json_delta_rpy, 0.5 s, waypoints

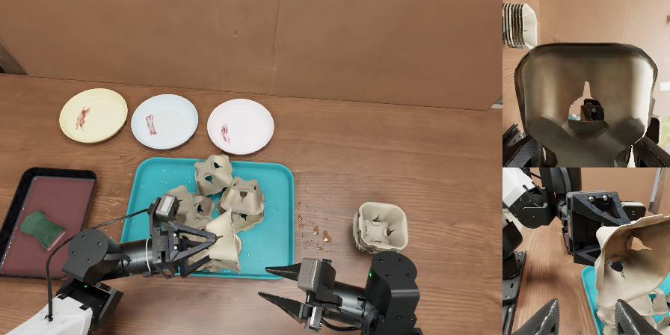R 163 -74 258, 21 96 -18, 98 -21 1, 37. L 221 27 240, 23 -97 3, 2 4 100, 59. Camera 51 -42 847, 47 2 -88, 7 -100 2

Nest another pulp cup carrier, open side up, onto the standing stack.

{"right": {"position": {"x": 18.7, "y": 45.5, "z": -14.6}, "rotation": {"roll": -0.2, "pitch": 2.1, "yaw": 0.8}, "grip": 0.40}, "left": {"position": {"x": -4.2, "y": -2.7, "z": 2.1}, "rotation": {"roll": -0.4, "pitch": 0.3, "yaw": -1.1}, "grip": 0.19}}
